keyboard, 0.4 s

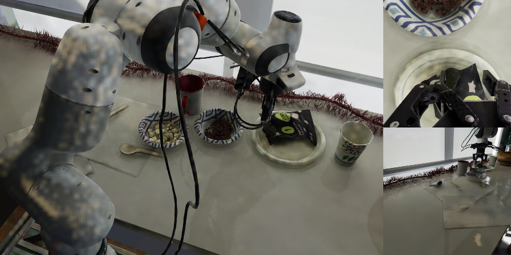R 227 854 835, -2 100 -3, 25 4 97, 60. Camera 912, 0 73 68, 100 0 0

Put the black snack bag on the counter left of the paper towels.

> x1
